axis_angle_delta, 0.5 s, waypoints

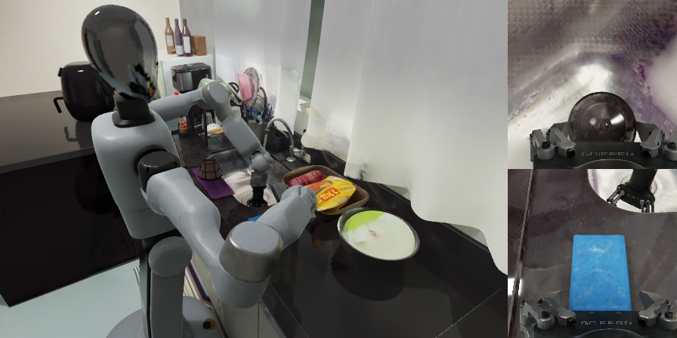R 333 -183 24, 4 59 -81, 100 -7 0, 92. L 418 50 -166, -24 -29 -93, -76 65 -1, 79. Camera -102 -878 758, 41 76 -51, 88 -48 0

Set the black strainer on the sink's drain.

right position: -0.1 0.7 -1.0; rotation: 0.46 0.88 -0.07 0.2; gripper: 9.2
left position: 2.2 4.8 3.1; rotation: -0.01 0.00 1.00 7.4; gripper: 6.6
